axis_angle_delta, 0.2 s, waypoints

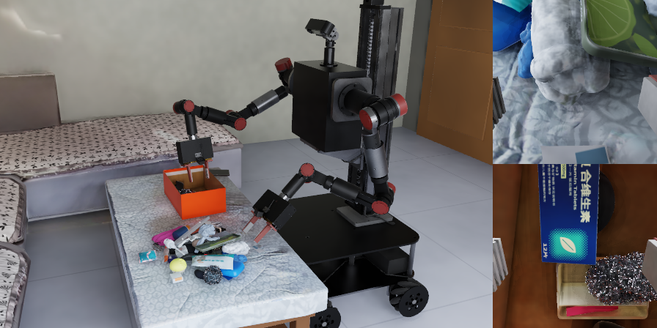R 485 -157 125, -6 25 -97, 97 22 0, 70. L 416 279 69, 75 12 -65, 17 -99 0, 70. Camera 943 1677 869, -32 -88 -34, -94 34 0

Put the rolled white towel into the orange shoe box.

right position: -0.2 -0.1 -0.3; rotation: -0.39 0.30 0.87 0.4; gripper: 7.0
left position: 0.8 0.2 -1.0; rotation: -0.41 -0.82 -0.41 0.3; gripper: 7.0
